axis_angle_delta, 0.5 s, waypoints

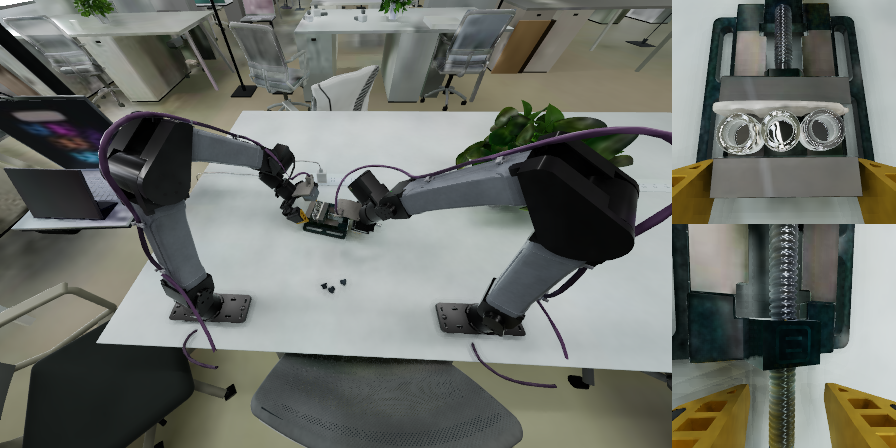R 292 -46 27, 42 28 -87, 91 -17 38, 43. L 320 119 38, -14 -63 -77, -98 21 0, 80. Camera -79 2 554, 55 4 -83, 4 -100 -2

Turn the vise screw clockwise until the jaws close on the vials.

right position: 0.2 0.4 2.4; rotation: -0.03 -0.99 -0.13 28.9; gripper: 3.1
left rotation: 1.00 0.00 -0.01 0.1; gripper: 7.0
